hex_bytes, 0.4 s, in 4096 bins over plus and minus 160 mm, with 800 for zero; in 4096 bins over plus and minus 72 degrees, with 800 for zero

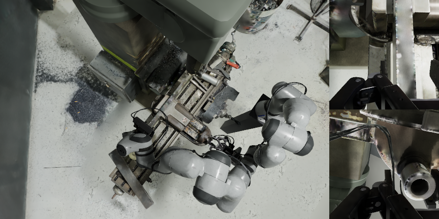R 308 1394 51, -79 0 61, -60 17 -78, 48. L -104 1321 138, 35 82 45, 79 0 -61, 53. Camera 1410, 0 98 18, 100 0 0

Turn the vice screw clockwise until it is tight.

7F87F67FA7F57FB7F8613800800800800800800629
